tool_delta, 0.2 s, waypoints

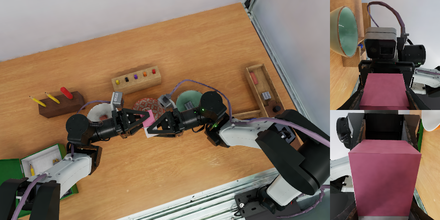R -38 608 131, -95 2 -31, 1 100 2, 36. L -55 608 174, 95 1 30, 1 -100 1, 35. Camera 759, 0 95 31, 100 0 0

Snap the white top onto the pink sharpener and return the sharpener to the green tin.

R498502501499501502489 L497497501501497498489
